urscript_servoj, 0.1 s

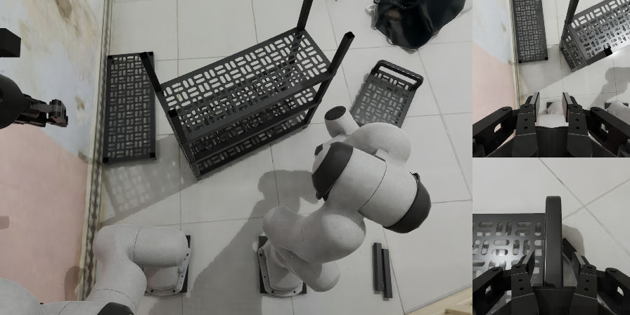R joints -50 7 19 -146 -61 135 94, 319 -524 98, -28 -51 -81, -88 48 0, 47. L joints -3 -45 7 -86 5 57 -40, 180 279 747, 28 0 -96, 1 -100 0, 30. Camera -50 -39 1190, 35 0 -94, 1 -100 1
servoj([-0.8764, 0.1265, 0.3267, -2.5449, -1.0730, 2.3605, 1.6443]) # right
rq_move(114) # right
servoj([-0.0568, -0.7880, 0.1145, -1.4988, 0.0843, 1.0018, -0.6993]) # left
rq_move(165) # left

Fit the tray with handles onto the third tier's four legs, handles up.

servoj([-0.8751, 0.1336, 0.3216, -2.5383, -1.0768, 2.3607, 1.6441]) # right
rq_move(237) # right
rq_move(166) # left
